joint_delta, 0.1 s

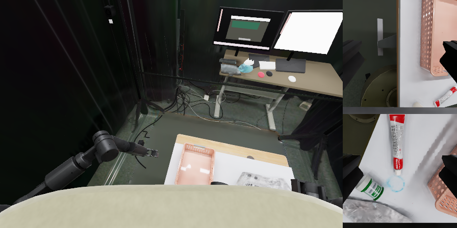R joints -75 85 14 -97 10 92 -28, 211 -117 136, 12 4 -99, 96 24 12, 77. L joints -100 -86 140 -99 -16 75 -41, 484 120 223, 22 -41 -88, -23 -90 37, 77. Torso joints 371. Base. Camera 117 1 988, 66 1 -75, 0 -100 -1

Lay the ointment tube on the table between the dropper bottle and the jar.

done
